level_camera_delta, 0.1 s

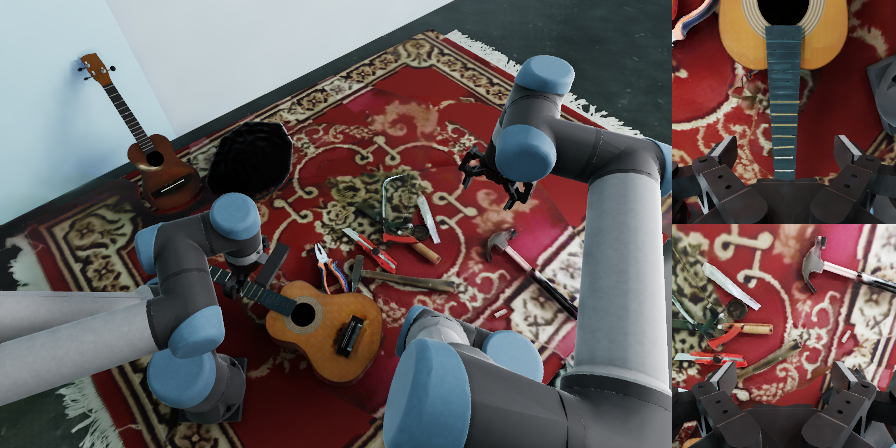R 309 650 474, 1 100 -4, 77 -3 -64, 85. L -213 787 353, -14 99 6, -42 0 -91, 85. Camera 968, -2 85 53, 100 2 0

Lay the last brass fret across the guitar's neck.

done
